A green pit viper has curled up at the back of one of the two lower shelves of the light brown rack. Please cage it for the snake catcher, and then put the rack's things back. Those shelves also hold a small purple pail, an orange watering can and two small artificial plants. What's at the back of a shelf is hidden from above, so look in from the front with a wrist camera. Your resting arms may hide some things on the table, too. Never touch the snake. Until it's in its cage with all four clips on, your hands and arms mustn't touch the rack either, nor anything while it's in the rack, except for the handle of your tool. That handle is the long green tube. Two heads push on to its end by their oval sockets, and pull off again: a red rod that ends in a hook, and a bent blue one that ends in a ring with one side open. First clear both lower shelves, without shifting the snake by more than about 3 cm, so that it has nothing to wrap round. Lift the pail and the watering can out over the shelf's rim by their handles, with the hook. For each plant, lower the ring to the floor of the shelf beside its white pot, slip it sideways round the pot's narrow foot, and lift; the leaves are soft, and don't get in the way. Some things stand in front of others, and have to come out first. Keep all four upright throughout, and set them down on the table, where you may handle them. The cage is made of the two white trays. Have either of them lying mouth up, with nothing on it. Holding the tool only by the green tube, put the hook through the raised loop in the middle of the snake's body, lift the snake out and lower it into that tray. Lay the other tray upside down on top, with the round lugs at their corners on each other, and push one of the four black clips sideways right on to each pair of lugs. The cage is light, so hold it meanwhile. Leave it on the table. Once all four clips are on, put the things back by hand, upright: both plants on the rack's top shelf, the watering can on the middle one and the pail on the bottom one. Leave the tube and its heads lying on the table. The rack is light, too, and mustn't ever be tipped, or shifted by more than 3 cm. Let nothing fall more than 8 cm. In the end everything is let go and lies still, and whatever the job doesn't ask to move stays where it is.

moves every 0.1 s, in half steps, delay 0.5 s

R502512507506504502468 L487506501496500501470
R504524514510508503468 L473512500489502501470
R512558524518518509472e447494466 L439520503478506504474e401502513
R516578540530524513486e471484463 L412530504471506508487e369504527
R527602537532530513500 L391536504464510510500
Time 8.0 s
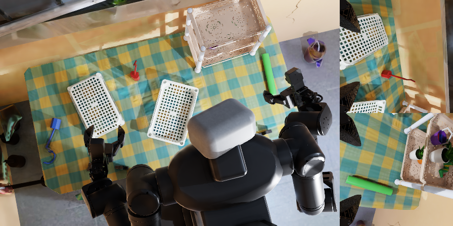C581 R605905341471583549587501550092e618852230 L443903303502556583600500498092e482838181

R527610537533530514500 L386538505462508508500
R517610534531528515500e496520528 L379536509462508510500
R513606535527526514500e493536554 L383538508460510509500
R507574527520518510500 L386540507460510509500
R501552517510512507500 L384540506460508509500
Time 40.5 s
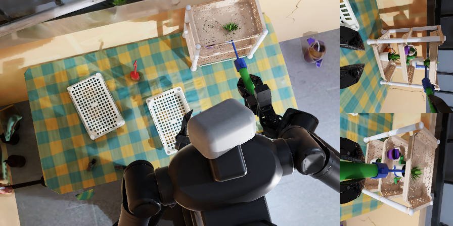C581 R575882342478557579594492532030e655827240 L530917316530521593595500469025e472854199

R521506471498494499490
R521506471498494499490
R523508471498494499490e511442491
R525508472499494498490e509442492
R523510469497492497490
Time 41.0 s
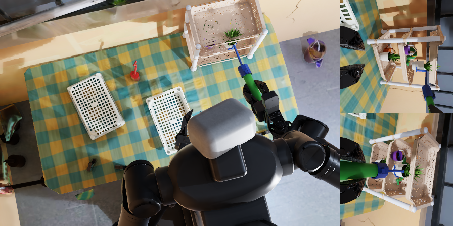C581 R579882336473558577592492538030e661813237 L530917316530521593595500469025e472854199

R523508469496494499490
R527506472499494498490
R527510470
R528512468499498498490
R531524463498504499490
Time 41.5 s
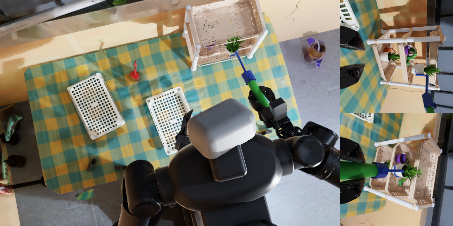C581 R583882329468558575589493544030e662800233 L530917316530521593595500469025e472854199

R537534459498510499490
R546558442496524499490
R554572434496534499490
R551584446495540503490
R548584464495540503490
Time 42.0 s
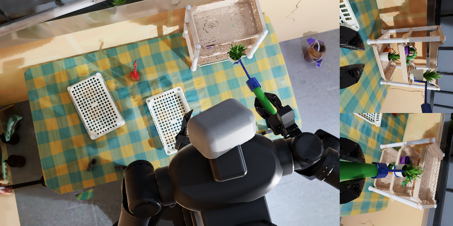C581 R589884323467557575589492545030e659794226 L530917316530521593595500469025e472854199

R540584497498542501490
R536586519500544500490e424606459
R524580534501538502490e425608472
R518578532499530502490
R510572522500516500490
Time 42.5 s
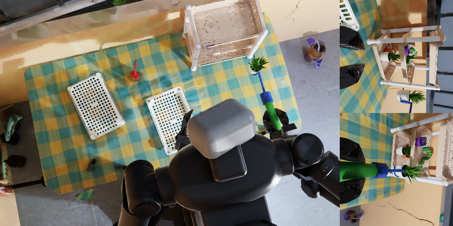C581 R602900312489558580598492519030e650801218 L530917316530521593595500469025e472854199

R502570509500506500490
R498556499
R496544499
R496528499
R497518497e509510513
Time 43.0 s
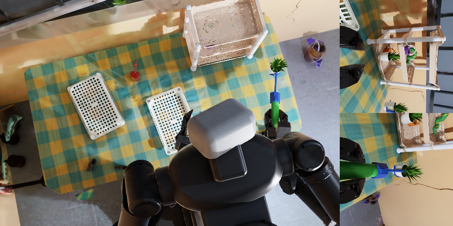C581 R609920318513559580599492490030e636822212 L530917316530521593595500469025e472854199

R497508497e511504512
R497506495
R497504495
R497504495
R497504495
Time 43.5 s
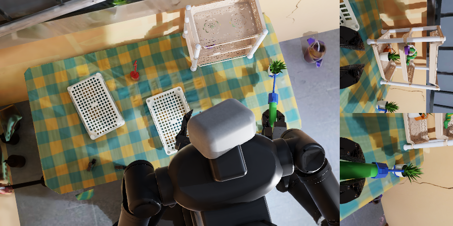C581 R609929319514559580599492489030e633830214 L530917316530521593595500469025e472854199

R499504496
R499504496
R499504496
R499504496
R499504496
R499504496
R499504496
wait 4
R498504499
R498506499
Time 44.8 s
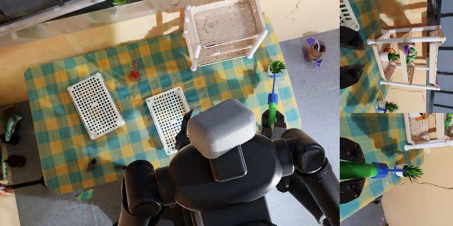C581 R609930318513559580599492489030e634831215 L530917316530521593595500469025e472854199

R499514502
R501520502
R519514499
R534504497e521492508
R547500495e525484507
R548500493
R541492481
R534484470
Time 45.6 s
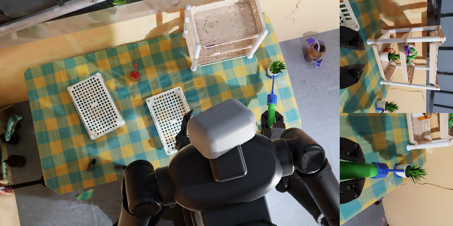C581 R609933318513559580599493489030e634831216 L530917316530521593595500469025e472854199

R520474452
R511464441
R505462433
R505464431
R485472429498494499490
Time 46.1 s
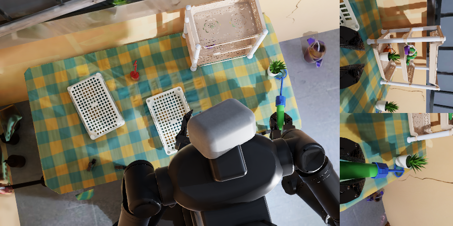C581 R619931313513559580599492489030e637825215 L530917316530521593595500469025e472854199

R465478427498486499490
R444488440498480499490
R435496452498478499490
R431496493499480502490
R435498523500482500490
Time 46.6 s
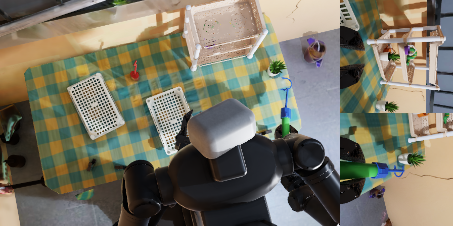C581 R618922297510558581599492493030e638814210 L530917316530521593595500469025e472854199

R435490560502484501490e500522508
R437490575502486501490e497530510
R440486591504488501490
R441488595504490501490
R442486594504490501490
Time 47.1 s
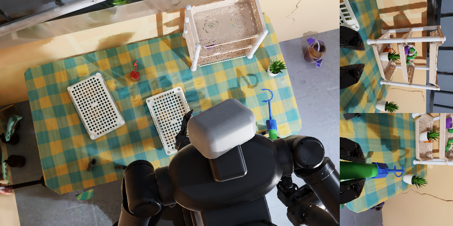C581 R603921292497559580599492510030e638812209 L530917316530521593595500469025e472854199

R441486589503488503490
R455486568503492503490
R472488548504496501490e487530511
R486494521e487514501
R497494510
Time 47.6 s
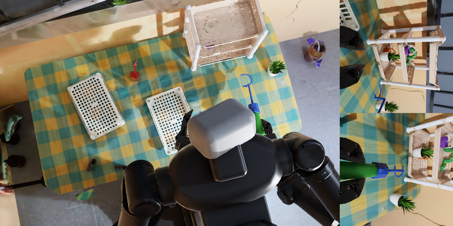C581 R588921311488560579597491521030e638821212 L530917316530521593595500469025e472854199

R503496505
R503498505
R501498504
R501498502
hold
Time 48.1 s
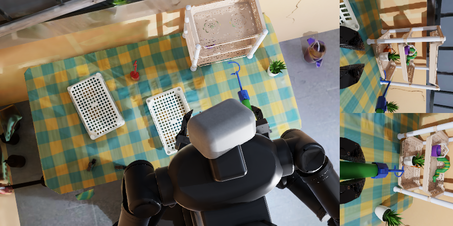C581 R581919320484559579597492525030e637829216 L530917316530521593595500469025e472854199

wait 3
R499498510
R497498516
R494496536
R490498549
R486494563
R484494564
R483492566
R484492564
R486500554
